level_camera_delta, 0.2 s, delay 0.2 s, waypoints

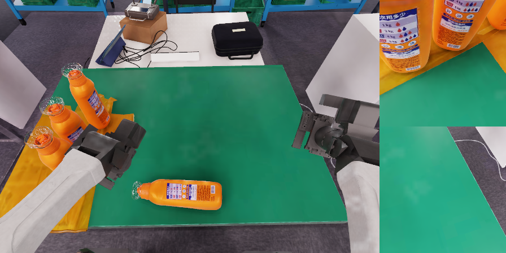R 346 522 304, 24 69 68, 95 -1 -32, 74. L -231 590 265, -52 76 38, 45 -13 88, 74. Camera 727, -1 81 58, 100 1 0

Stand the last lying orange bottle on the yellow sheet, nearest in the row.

R500500500500499500499 L557501488483476467500
